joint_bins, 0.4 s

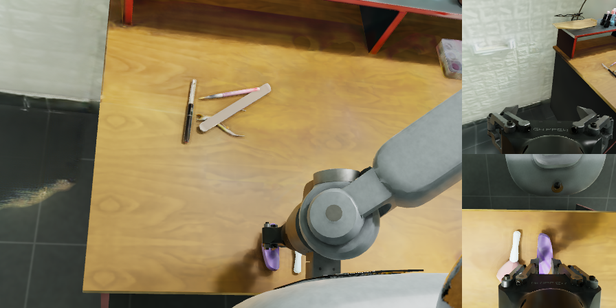R joints -150 -71 76 132 -19 -32 -58, 250 -91 24, 20 -2 -98, 8 100 0, 20. L joints 135 -40 -114 -91 -40 24 77, 298 588 283, 72 -39 -57, -47 -88 1, 102. Camera 5 197 849, 44 -25 -86, -11 -97 22

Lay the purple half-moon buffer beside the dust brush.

119 132 130 127 118 128 122 26 128 128 128 128 128 128 128 255
